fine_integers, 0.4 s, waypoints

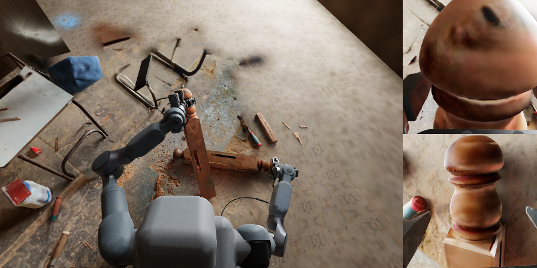R 463 -526 127, 41 -6 -91, -90 12 -41, 101. L 716 41 551, 80 -9 -59, 5 -98 21, 89. Camera 17 -46 1462, 47 0 -88, 0 -100 1
46285,-52615,12687,-18638,21273,-4575,10140,71626,4133,55069,26485,2110,13293,8907

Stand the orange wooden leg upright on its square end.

46272,-52615,12688,-18641,21274,-4577,10140,68489,-1970,59865,25427,207,14362,4756
